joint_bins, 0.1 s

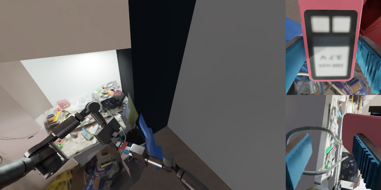R joints 117 -111 56 40 92 -25 -9, 373 128 81, 41 89 -23, 9 21 97, 44. L joints -130 -85 129 -70 -59 94 76, 385 157 129, -24 -47 -85, -90 43 2, 51. Torso joints 222. Base. Camera 56 1 757, 81 0 -58, 0 -100 0

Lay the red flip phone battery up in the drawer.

128 128 128 128 128 128 128 155 128 128 128 128 128 128 128 36 128 128 128 128
